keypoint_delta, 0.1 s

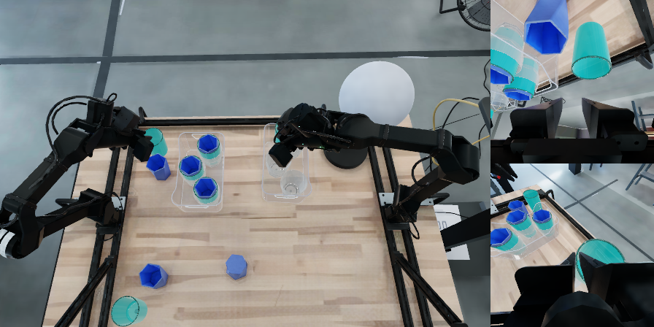R 96 790 469, -54 71 45, 61 -5 79, 6. L -316 841 500, 47 74 49, -76 5 65, 26. Camera 1018, -1 90 43, 100 1 0

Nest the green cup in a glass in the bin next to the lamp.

R507505513515501520512501508 L483512518499500499494500507
